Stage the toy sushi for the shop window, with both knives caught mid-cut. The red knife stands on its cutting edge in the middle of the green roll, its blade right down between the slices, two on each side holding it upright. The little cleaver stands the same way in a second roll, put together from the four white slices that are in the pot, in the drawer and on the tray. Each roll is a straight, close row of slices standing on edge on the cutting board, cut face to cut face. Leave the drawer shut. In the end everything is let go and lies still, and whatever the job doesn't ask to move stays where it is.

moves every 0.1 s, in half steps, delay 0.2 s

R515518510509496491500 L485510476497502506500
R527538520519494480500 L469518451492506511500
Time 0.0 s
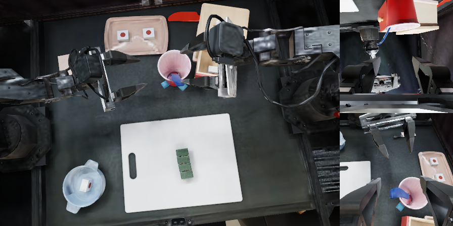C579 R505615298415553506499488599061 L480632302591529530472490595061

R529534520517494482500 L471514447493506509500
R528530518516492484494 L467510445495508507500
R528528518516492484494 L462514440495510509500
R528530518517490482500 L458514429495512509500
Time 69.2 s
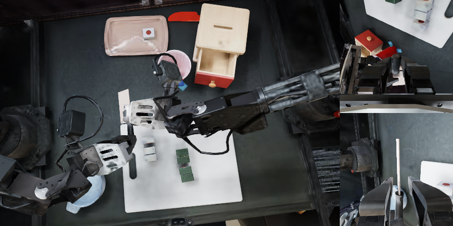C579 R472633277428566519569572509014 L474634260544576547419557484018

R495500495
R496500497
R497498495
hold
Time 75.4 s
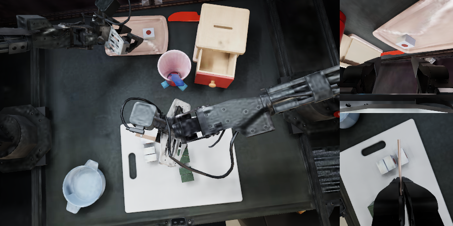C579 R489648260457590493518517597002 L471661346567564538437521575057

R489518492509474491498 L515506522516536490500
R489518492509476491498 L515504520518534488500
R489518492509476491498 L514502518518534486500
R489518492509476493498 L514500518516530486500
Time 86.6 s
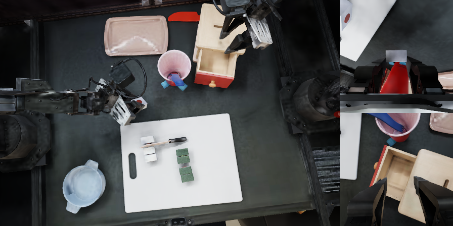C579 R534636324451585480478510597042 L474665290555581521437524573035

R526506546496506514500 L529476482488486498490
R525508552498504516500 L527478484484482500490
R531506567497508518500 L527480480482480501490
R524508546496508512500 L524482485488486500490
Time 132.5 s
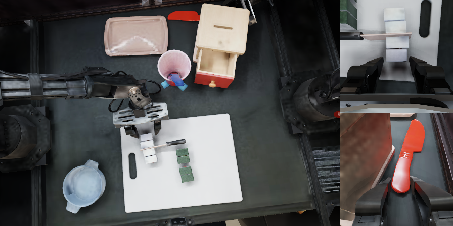C579 R540677371414546479476500597030 L478673265506591459401499483049

R501502504
R511480506 L498486502
R521458507 L499468506
R533420509 L499444506504504501500
R539392512 L500424512506506499500
R528372504 L500416512516516498500
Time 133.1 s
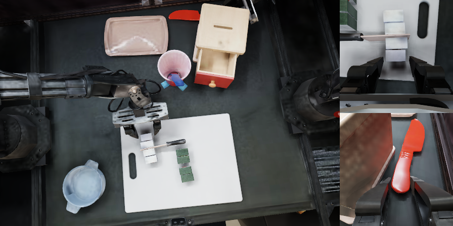C579 R542672372415548479476500597030 L478669265504591459401497484049

R511364493 L502418514524524499500
R490364474 L504422513530530500500
R476368456 L506424513532532503500
R465392445 L508434515528530502494
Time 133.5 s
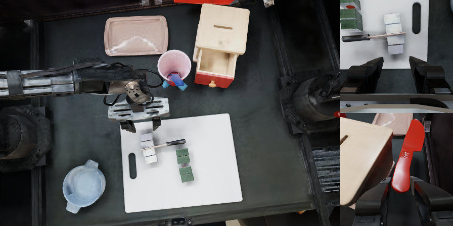C579 R545654372414548480477500597030 L478658268500595468400498493049

R462416440 L506442515524524501494
R464430440 L506450515522522499500
R475450460 L507460511516516498500
R474452458 L505460509514516498500
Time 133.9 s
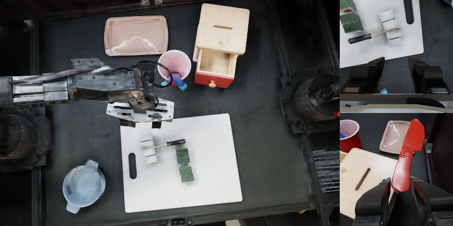C579 R539635363415548480477499597030 L479648270494599485401495510044

R469452451 L507458511516518500500
R462444442 L507454511520520501500
R468456453498498502490 L505464507516516498500
R470460453492498499490 L505464509516518500500
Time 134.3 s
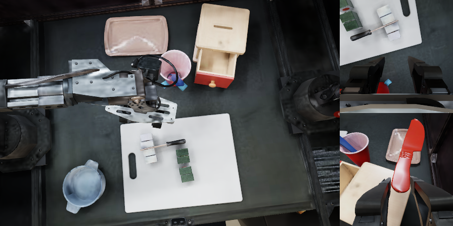C579 R534627355415548480477499597030 L480641272492600495402493519044

R467462447486498496490 L506458513518520501500
R460456438487496494490 L508452513520522501500
R470468453492496497490 L505466509514516500500
R468468457491494495490 L505466511516516500494
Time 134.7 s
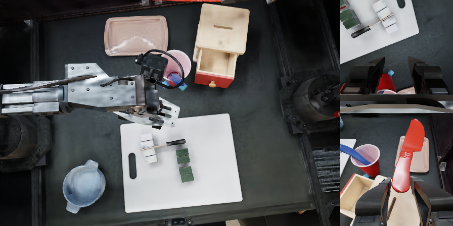C579 R530622348416549477476504597030 L480636273491600504404490527044

R465464451487494494490 L506460515520520501494
R461460448487494494490 L507456511520522501500
R458460441485492494490 L506452513522524501500
R456460439483492492490 L508444517526526502500
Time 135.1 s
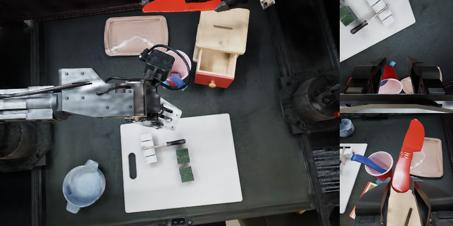C579 R523617338420551470473513595030 L481630275491598516408486537038

R465468451485494494490 L508454513522520501500
R465470449485492492490 L508452513524522501500
R461468446481492489490 L508450517528526502500
R456470437477490489490 L508446517532530503500
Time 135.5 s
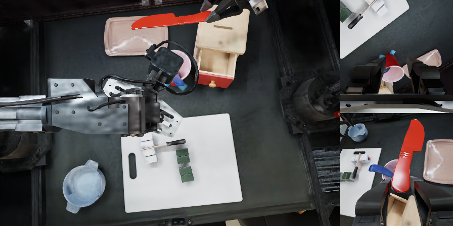C579 R517613328424553462471524593030 L482622277493595529414479547038

R456476439474490486490 L508446513532532503500
R459480446474490486490 L506446515532532503500
R463482450474490486490 L506446515532532501500
R464486454474490486490 L505458511523520497500
